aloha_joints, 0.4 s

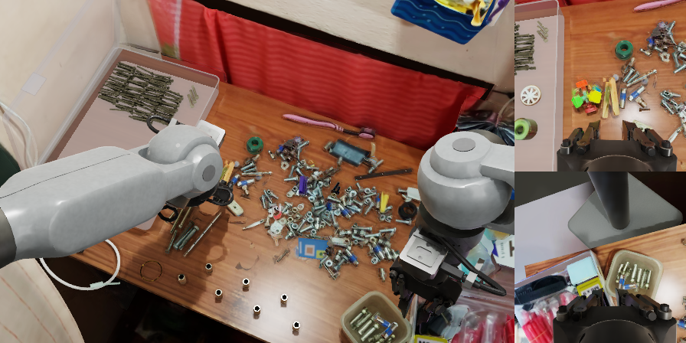R joints 86 39 -124 121 34 0 -75, 275 -240 117, -25 0 -97, 70 70 -18, 20. L joints 134 73 -82 -85 -133 38 -29, 580 16 38, 35 -13 -93, -57 -81 -10, 35. Camera 125 22 914, 48 -9 -87, -19 -98 0
[2.339, 1.273, -1.433, -1.485, -2.320, 0.665, -0.505, 0.39, 1.503, 0.682, -2.172, 2.116, 0.591, -0.002, -1.303, 0.23]

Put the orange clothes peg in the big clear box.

[2.346, 1.347, -1.359, -1.410, -2.328, 0.621, -0.434, 0.38, 1.503, 0.682, -2.172, 2.116, 0.591, -0.002, -1.303, 0.23]
